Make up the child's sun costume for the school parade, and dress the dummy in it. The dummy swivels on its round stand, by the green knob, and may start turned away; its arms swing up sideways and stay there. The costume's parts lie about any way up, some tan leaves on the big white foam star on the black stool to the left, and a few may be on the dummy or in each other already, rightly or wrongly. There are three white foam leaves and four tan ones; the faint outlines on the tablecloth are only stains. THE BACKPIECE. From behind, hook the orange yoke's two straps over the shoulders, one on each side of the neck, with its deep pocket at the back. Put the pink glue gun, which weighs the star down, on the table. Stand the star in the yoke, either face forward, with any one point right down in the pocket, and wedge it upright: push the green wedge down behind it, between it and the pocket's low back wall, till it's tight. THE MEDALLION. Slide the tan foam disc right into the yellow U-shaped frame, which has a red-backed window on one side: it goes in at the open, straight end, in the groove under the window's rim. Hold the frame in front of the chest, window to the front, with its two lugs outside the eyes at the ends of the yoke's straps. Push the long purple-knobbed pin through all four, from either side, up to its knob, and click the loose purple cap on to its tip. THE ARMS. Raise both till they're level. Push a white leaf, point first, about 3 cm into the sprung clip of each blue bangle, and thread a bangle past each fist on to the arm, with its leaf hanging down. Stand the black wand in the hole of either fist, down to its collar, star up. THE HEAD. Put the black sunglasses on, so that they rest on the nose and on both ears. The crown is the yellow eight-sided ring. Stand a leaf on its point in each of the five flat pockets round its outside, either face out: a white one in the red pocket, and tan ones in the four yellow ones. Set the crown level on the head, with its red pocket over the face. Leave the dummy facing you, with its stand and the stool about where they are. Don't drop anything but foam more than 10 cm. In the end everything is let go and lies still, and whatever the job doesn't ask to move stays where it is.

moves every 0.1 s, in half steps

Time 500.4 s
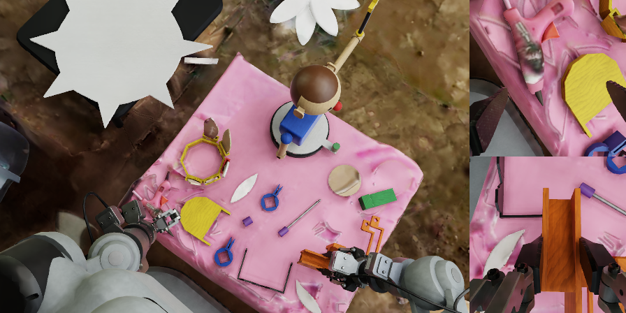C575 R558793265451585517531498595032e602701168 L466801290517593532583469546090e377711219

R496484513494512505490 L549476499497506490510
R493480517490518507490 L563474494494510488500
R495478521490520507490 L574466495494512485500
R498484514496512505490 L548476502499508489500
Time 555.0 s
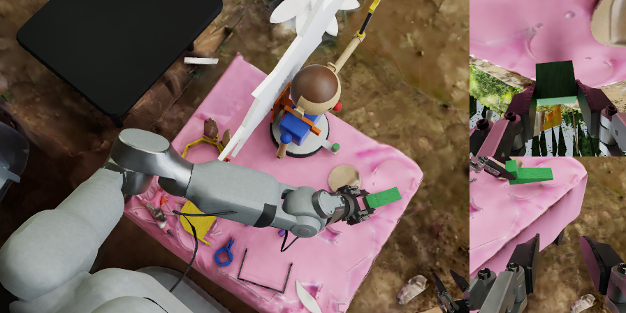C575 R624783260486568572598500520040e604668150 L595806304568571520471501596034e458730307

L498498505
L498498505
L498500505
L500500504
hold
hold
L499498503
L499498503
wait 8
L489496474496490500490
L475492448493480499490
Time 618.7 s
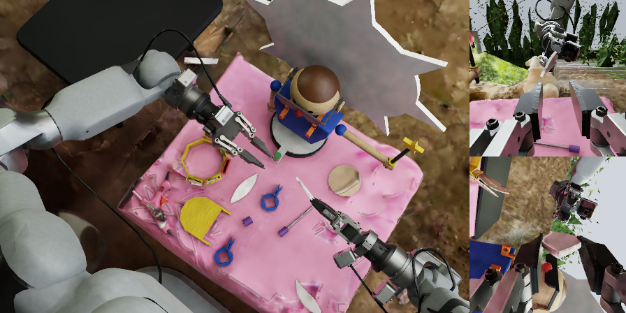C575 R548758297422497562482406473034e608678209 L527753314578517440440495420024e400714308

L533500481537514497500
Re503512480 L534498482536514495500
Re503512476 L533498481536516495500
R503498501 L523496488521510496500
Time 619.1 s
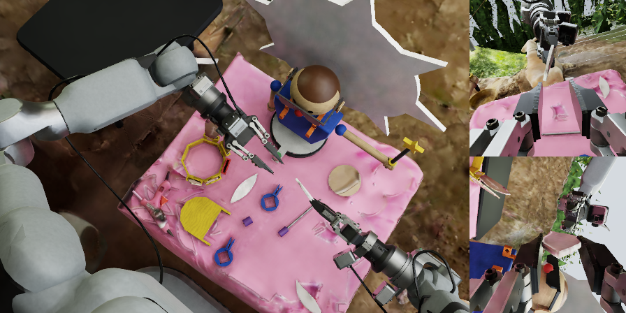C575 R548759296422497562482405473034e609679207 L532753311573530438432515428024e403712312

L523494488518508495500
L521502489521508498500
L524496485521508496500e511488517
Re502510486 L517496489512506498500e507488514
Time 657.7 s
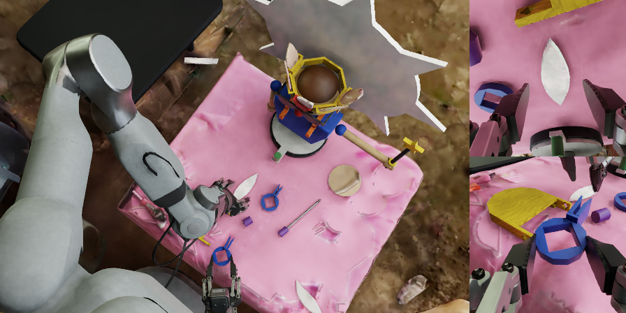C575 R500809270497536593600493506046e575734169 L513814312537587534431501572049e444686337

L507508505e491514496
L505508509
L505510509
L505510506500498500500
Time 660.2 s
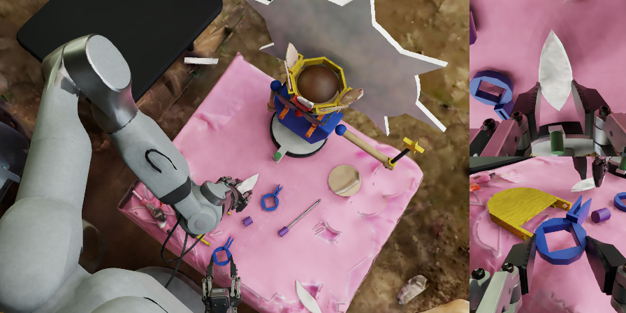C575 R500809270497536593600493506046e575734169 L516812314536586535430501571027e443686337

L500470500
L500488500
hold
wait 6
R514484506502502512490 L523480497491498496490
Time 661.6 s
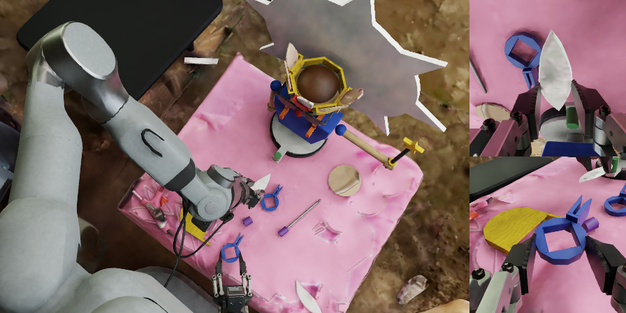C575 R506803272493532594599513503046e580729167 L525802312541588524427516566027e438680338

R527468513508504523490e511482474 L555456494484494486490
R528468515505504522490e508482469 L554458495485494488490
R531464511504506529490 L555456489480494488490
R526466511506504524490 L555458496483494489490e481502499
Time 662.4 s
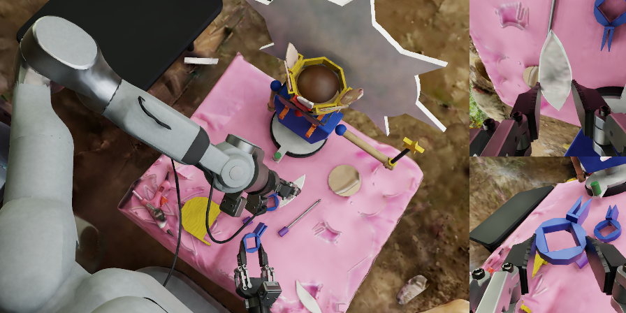C575 R518790277488522597589546500046e584722158 L545786308553584505426544552027e433678338

R529466512506504529490 L558456495480492488490
R526468511506504524490e494490471 L550460496483494489490
R533462516507504526490e491490466 L528480501494498492490
R534458514506506533490 L510494502
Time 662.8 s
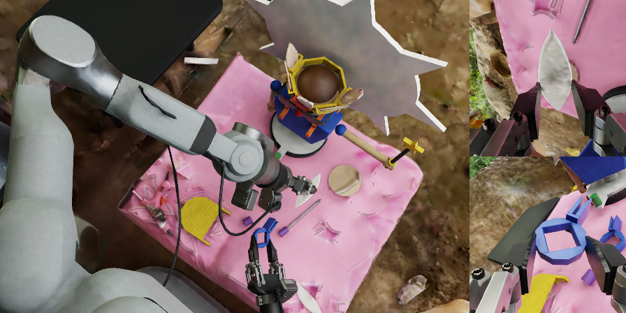C575 R524784280487515598577563500046e584720153 L552781307558581499428552546027e433678338

R527470508504504521490
R518472509505502518490e486498473
R522470511505504522490e478500466
R530470509505506522490
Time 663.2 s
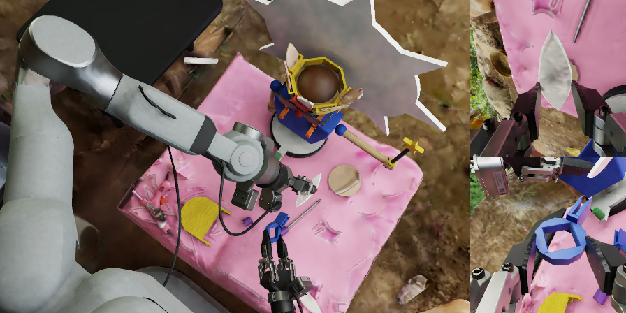C575 R529778282488510599567574501046e582719149 L552780307558581500428552546027e433678338

R513482504503502514490
R509486504501500511490e478504475
R509486504502502512490e473506469
R515484503502504512490
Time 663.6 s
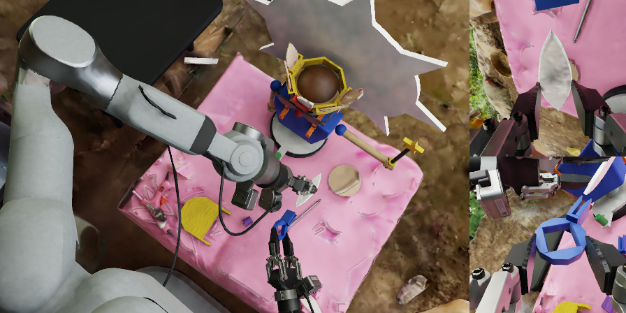C575 R533775283488508599560580501046e579719145 L553781307559581499428552545027e433678338

R505486504503502510490
R504488503503502510490e480506483
R504490503502500508490e475506479
R505492502500502509490
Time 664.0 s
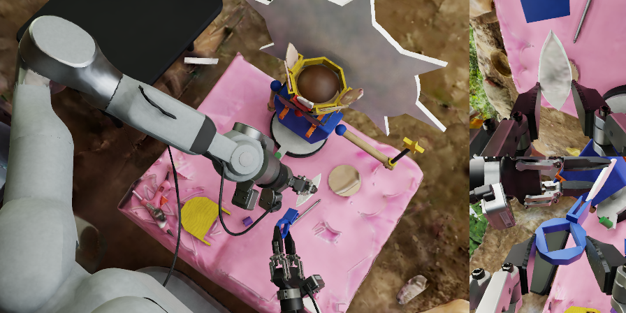C575 R534773283488506599556583502046e577719142 L553781307559581499428552545027e433678338

R508490503502502508490
R499490503501500506490
R499496503e485506488
Re483506489
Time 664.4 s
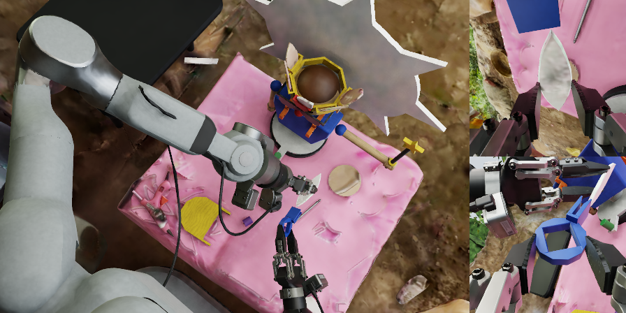C575 R535772284488505599554584502046e575719141 L553781307559581499428552545027e433678338

hold
R496498500
R493498499
R493498499
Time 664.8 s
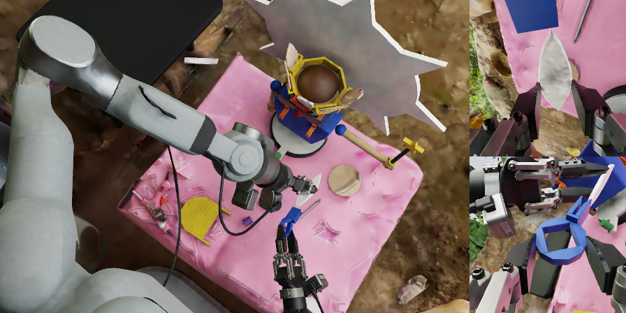C575 R535772284489505599553585502046e574720140 L553781307559581499428552545027e433678338

R496498500
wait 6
L500498496497498504490
L498494492497496506490
L501492493
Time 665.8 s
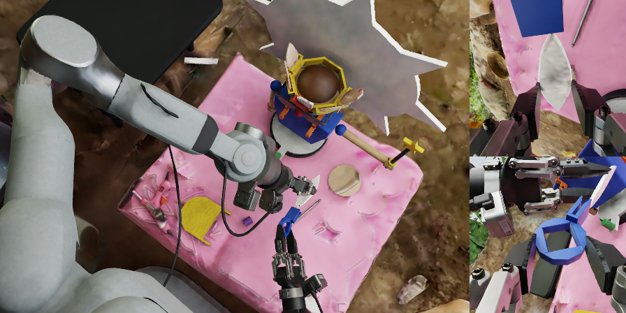C575 R535772284489505599553585502046e574720140 L552781306556583499426551543027e434678338

L500490491
L494494489
L492494489
L491496487
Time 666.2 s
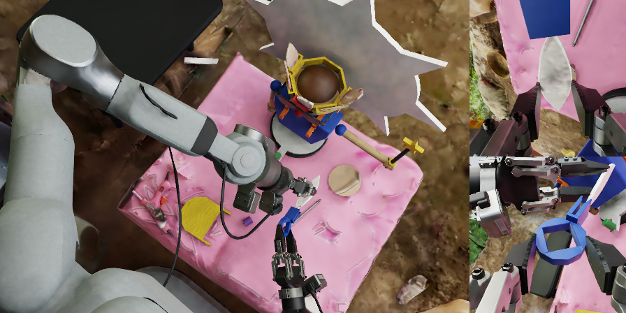C575 R534771284488505599553585502046e574720140 L552779306557582500426551543027e434678338

L491496482
L490496480
R504504500 L490496476
R504504500 L488496472
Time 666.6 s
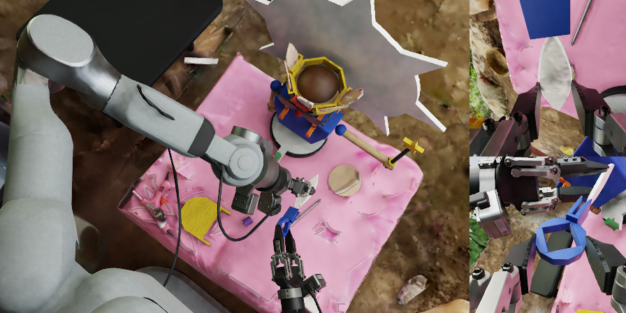C575 R534771284488504599553585503046e574720140 L551779306557582501425551543027e433678338

R507506501 L489496470
R507506501 L500500500500500500490
R510508502 L500500500
R510508502
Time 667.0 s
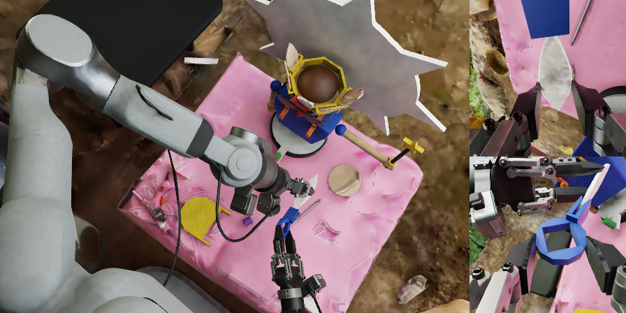C575 R534771284488505599553585502046e574720140 L550778305557582502425551542027e432678338

R505502502
R505500502
R504500500
hold
hold
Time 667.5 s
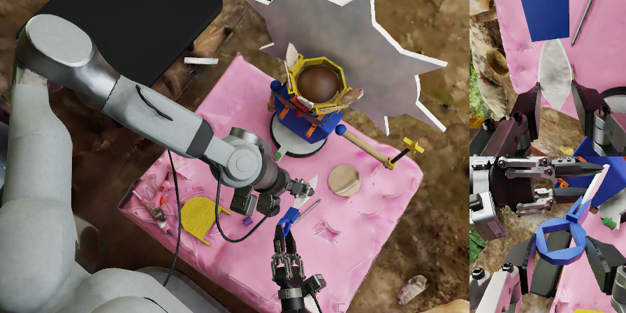C575 R534772284488505599553585502046e574720140 L550778305557582501425551543027e432678338

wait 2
L500504496499502503490
L501506493496504505490
L500504491
L497500490
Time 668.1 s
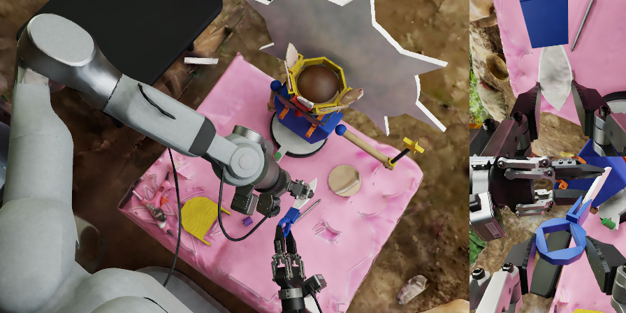C575 R534772284489505599553585502046e574720140 L550779304555583499425550543027e433677338

L493496486
L490496480
L489496479
L489498483
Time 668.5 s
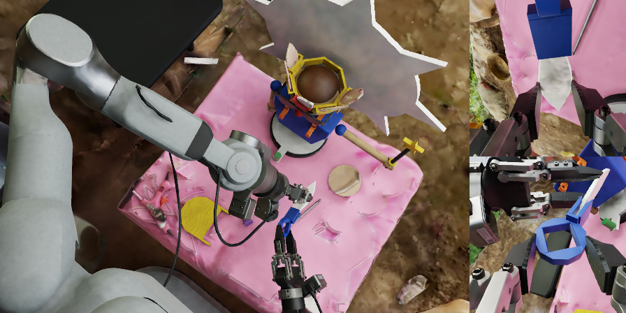C575 R534772284488505599553585502046e574720140 L549778301556583499425550543027e433677338

L491500487
L491500487
L488498486
L489500488
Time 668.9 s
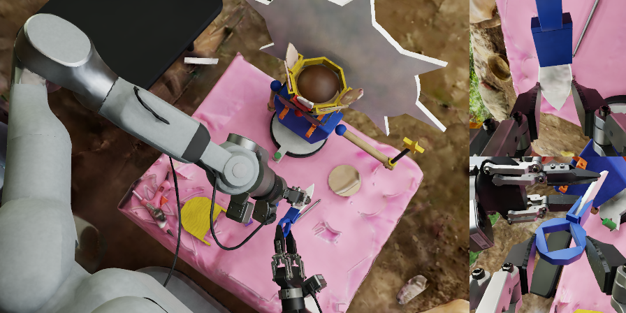C575 R534771284488505599553585502046e574720140 L548777300556583499425550543027e432677338

L493502490
L495502494
L495502494
L495502494
L495502494
L495502494
L497502495
L497502495
L497502495499500503522
L495502496499500503522
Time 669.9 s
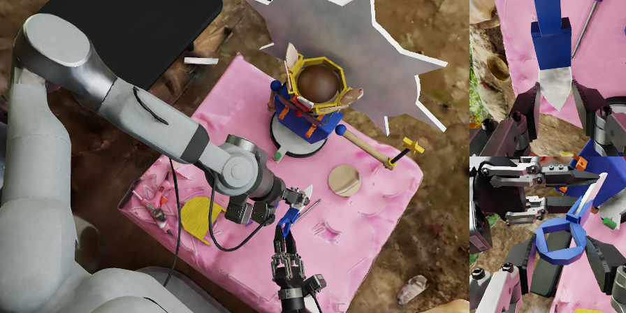C575 R534772284489505599553585502046e574720140 L547777299555584499425550543035e432677338

L497502495501502502519
R496498500 L502500499500500500506
hold
hold
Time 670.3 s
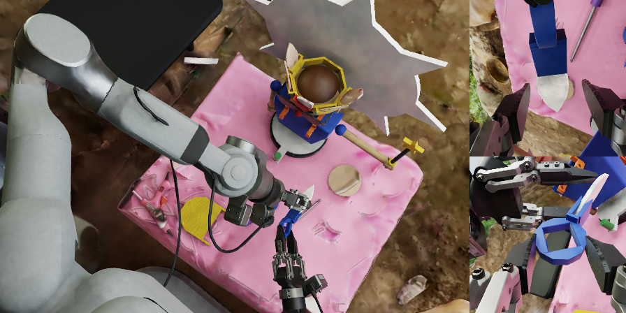C575 R535772284489505599553585501046e574720140 L546777298554584499424550543047e431677338

L504500503
L490480503
L479462502
L481448507495494496483
Re483506489 L489444508489488492483
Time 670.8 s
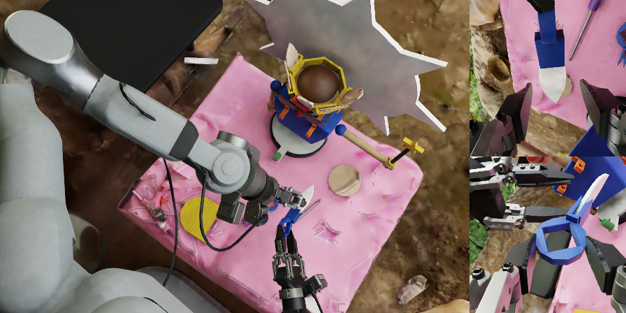C575 R535772284488505599553585502046e574720140 L543771298555583498424551539039e426675337

R530506505496508505490e480504483 L504462512486484491487
R561516509489518508490 L517480511484484490500
R573516510486520507490 L522492511484482490500e483522493
R546506505491512505490 L512498514490486494500
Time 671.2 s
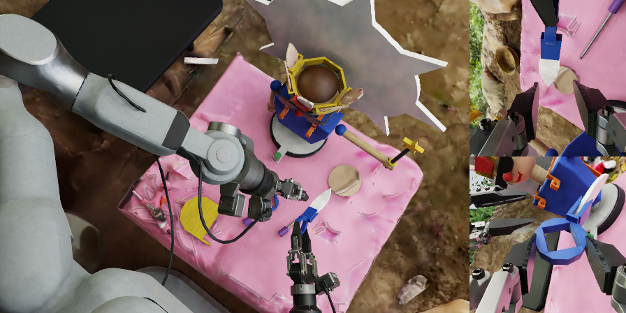C575 R545775286498512599549587490046e572720138 L545767299560580495424559525031e421676336

R546506505491512505490e489498488 L513498511490488494500
R560514507488518506490e485502488 L518496513486484494500
R573512510486522507490 L520496517485482492500
R544506506491512505490 L515498515490488494500
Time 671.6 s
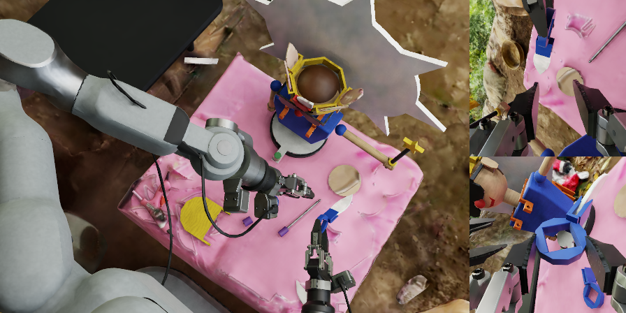C575 R556778287509520598544587478046e571720137 L548766300564577493425564513031e419678335

R544504506492512506490 L512500514491488496500
R563512508487516509490 L518496513486484494500
R574508511487518509490e493506499 L521494514484480490500
R545500508493512504490e489506497 L513498516490488494500
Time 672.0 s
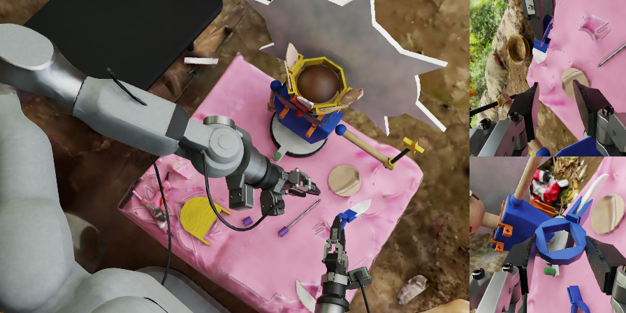C575 R569780288518530594537587466046e571720137 L551765301568573492427568498031e418680334

R546504505493514508490 L511500512491488496500
R556514504487516514490 L520496517486482494500
R567506508489518513490 L519496515485482492500
R568502510489518513490 L522496516484480490500
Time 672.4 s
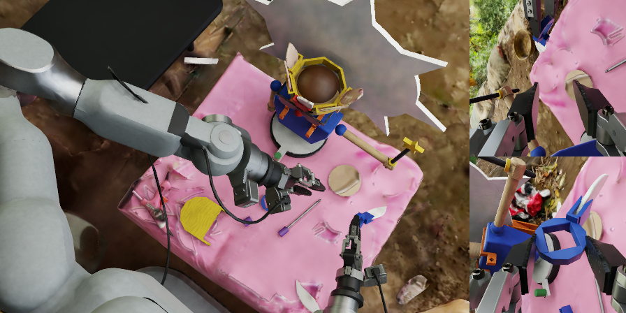C575 R580784289525540588524586454046e571721138 L555764302572569492431571484031e417683333

R569508507486518516490 L522496516481478490500
R559502510490516514490 L517498516485482492500
R562500511490516519490e498514514 L520496517483482493500
R566506511488518524490e499518519 L526494516479476491500e494536488
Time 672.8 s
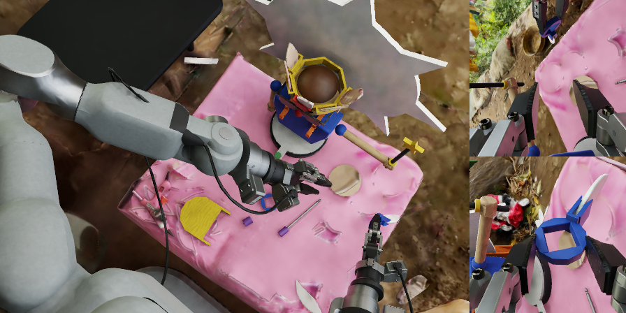C575 R590786289529551581509583445046e572722141 L558763304577564493438571468031e417686332

R554496508494514514490 L521496514485482492500e494530489
R547496512491512518490 L519498510482484491500
R547506512486514530490 L526494516478478489500
R559486523490514532490 L529496517476474488500
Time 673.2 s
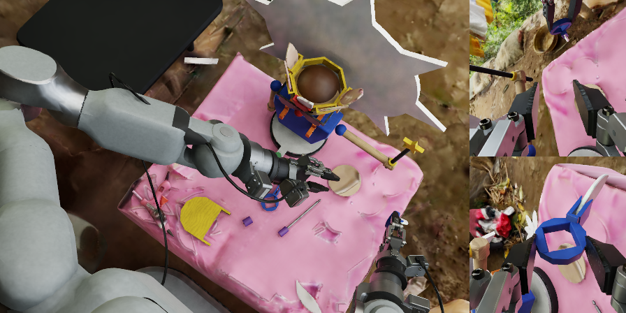C575 R601787291525564572486576437046e575724147 L563762306582557496450568446031e416692330

R550486523491514534490 L530496514476474488500
R543480531493510533490 L529496517476472488500
R536476538494506537490 L531496516474472489500
R533468546497502538490 L530496514474474489500
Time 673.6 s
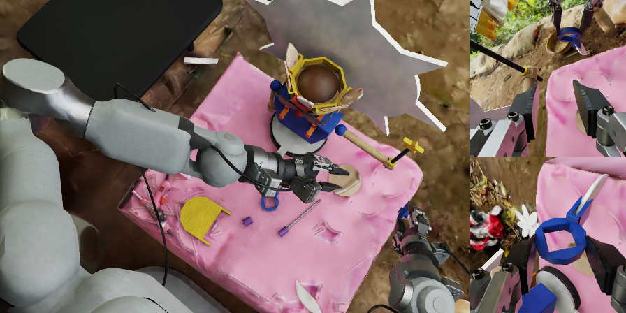C575 R607785296512573567465567434046e579726155 L568761308586550502466561429031e417699328

R530464552499498537490e513520577 L529494517476474488500
R523460558501496536490e507526587 L529496517476474488500e507552474
R522458559502496538490 L528496515476474488500e509556470
R518474535500500522490 L529496517474472489500
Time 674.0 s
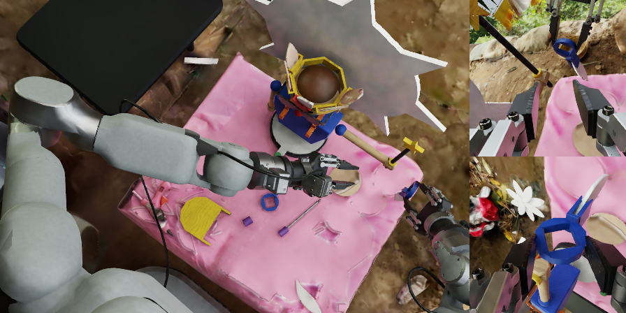C575 R610777308489574567451554432046e581730172 L575759310590543510488547413031e419709323

R517490511501502506490e484520533 L529496517474472489500
Re469528518 L528496515474474489500
L528498515474474489500
L529496517476472488500
